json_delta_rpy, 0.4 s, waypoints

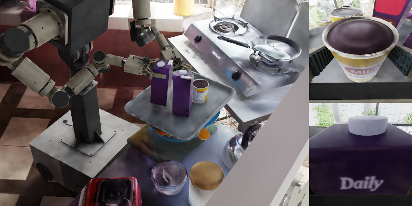R 617 -73 328, 95 30 -7, 30 -95 1, 67. L 639 51 204, 80 -44 -42, -47 -88 1, 74. Base. Camera 1343 -1302 1326, -42 65 -63, 84 54 0

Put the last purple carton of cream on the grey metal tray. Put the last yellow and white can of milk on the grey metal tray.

{"right": {"position": {"x": 0.3, "y": 7.1, "z": -3.2}, "grip": 0.35}, "left": {"position": {"x": -2.4, "y": -6.0, "z": -3.1}, "grip": 0.44}}
